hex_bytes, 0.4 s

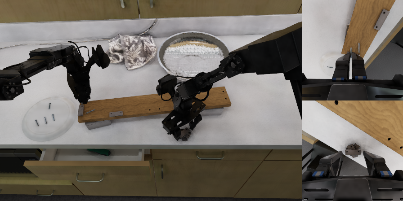R 74 690 395, 1 100 -1, 79 0 61, 62. L -268 618 490, -1 100 -2, 40 -2 -92, 3. Camera 715, -4 79 61, 100 6 0

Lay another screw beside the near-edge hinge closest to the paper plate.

800800800800800800070A079228027FD80980DFFF
